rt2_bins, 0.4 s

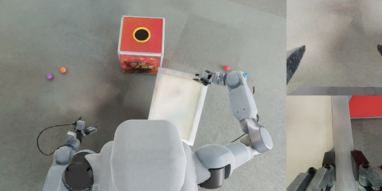R 551 -323 227, 38 57 -73, 92 -24 30, 20. L 288 332 222, 77 -22 -60, -27 -96 0, 101. Camera 1 8 1490, 32 0 -95, -1 -100 0

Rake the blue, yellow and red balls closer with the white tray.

0 149 66 184 117 91 102 255 128 128 128 128 128 128 0
